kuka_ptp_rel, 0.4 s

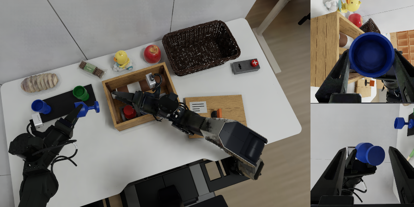R joints 43 118 -61 -56 14 91, 370 62 213, 57 82 2, 4 -1 -100, 54. L joints -5 90 -49 -19 -37 -62, 361 191 214, 69 -68 -26, -2 -37 93, 50. Camera 132 9 855, 26 -9 -96, -31 -95 0

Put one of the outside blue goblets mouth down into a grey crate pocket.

R: GRIP(53.8)
L: PTP_REL {A1 -2.39, A2 2.50, A3 8.94, A4 -23.37, A5 0.63, A6 -17.90}
L: GRIP(8.0)
